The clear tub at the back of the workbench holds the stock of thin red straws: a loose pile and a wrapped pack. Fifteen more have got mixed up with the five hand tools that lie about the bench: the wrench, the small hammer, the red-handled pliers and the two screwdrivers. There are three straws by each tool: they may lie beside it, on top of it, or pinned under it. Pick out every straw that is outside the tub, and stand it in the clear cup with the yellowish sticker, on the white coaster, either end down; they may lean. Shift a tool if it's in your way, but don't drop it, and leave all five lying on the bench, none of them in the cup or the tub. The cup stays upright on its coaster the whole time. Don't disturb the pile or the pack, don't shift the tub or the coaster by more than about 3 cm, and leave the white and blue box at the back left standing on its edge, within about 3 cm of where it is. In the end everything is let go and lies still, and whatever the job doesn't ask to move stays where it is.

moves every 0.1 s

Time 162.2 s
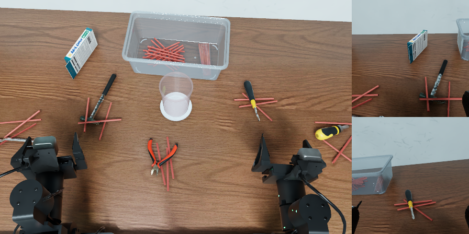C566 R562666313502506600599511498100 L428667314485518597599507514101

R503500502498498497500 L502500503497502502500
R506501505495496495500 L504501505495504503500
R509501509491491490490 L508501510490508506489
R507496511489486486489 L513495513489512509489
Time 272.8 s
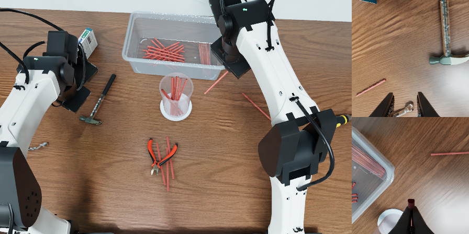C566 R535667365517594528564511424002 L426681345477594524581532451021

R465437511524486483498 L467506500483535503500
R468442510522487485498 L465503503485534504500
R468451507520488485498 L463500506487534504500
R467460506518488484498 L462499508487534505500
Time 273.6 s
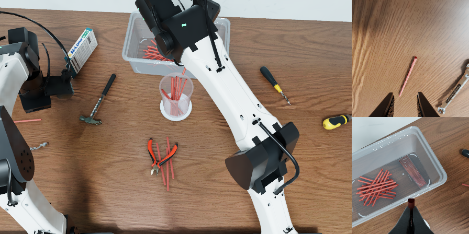C566 R510647370529572563587508451002 L401690345471596503535513407021

R477484504511493489498 L466508501486526507500
R489493501506496491498 L477512495487521504500
R497505498500498491498 L485516489488517502500
R500507498498499493498 L491510492492511500500
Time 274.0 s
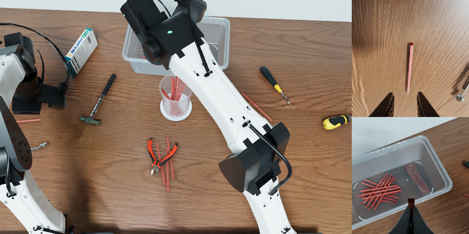C566 R507647371532566568589503455002 L394695343466594495516501401021

R498504498499499496498 L495507492495507499500
R497501499 L497503496498504498500
R497498498 L498501498499502498500
R497497498 L497499499
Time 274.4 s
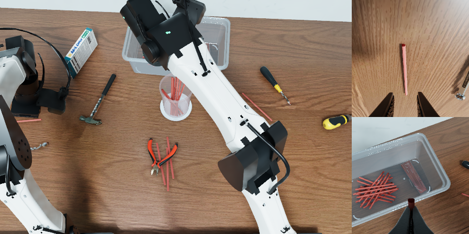C566 R507648370533567566589500455002 L393696342465594494512498401021

R497497499 L497499499
R497496499
R497497499
R498497500 L502499502
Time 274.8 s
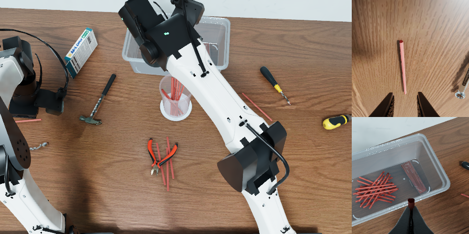C566 R507648370534566567590499455002 L392696342465594493511497401021

R499498500 L502499502
R500498500 L501499502
R499498500 L501499502
L501499502
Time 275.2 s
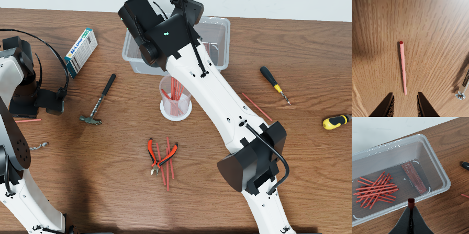C566 R506648370534566567590500456002 L392696342466594493511497401021

L500499502
L500499502
L499498502
L499498502
L499499501
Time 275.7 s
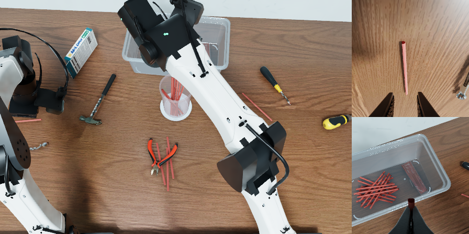C566 R506648370534566567590500456002 L392696342466594494511498401021

hold
hold
hold
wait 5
R500504495501500501498 L499509502
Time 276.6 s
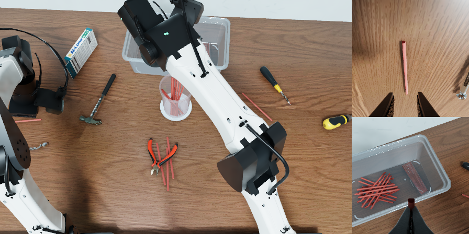C566 R506648370533566568590500456002 L392696342466594494511498401021

R499508491502500502498 L497517504
R498524483 L498527503
R498531479 L499533500
R498537477 L502531494497501499500
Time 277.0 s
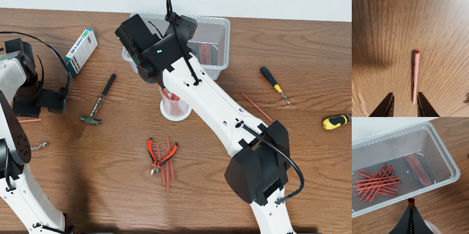C566 R503659367532565569590501457002 L391702345465594496512500401021

R499541477 L504529490496501499500
R500536479 L504524490497501499500
R501529482501502501498 L504521490497501499500
R503522487501503501498 L504516491497501499500
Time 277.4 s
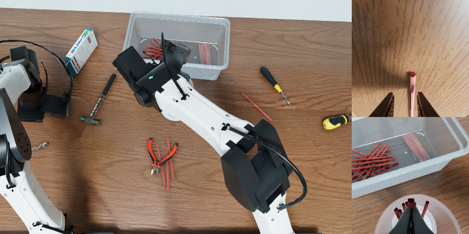C566 R501675361533566567591499458002 L392708344466594496512500401021

R503520490501503501498 L504512492497501499500
R504511493 L503509494
R505507495 L503509494
R505503496 L503508494
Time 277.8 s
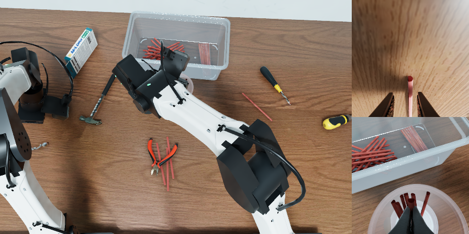C566 R500678360533566568590500456002 L392709343466594495512499401021

R505502497 L503508494
R505502497 L503507495
R505502497 L501504497
R504499497 L501502499
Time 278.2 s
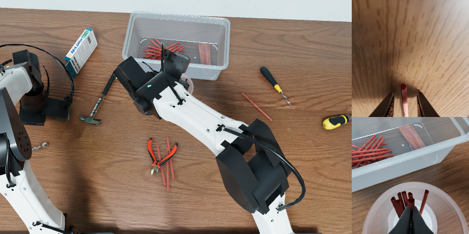C566 R501680359534566567590499456002 L392710342466594494511498401021

R503497498 L501502499
R502494499 L501502499
R501494500 L501502499
R500494501 L501502499
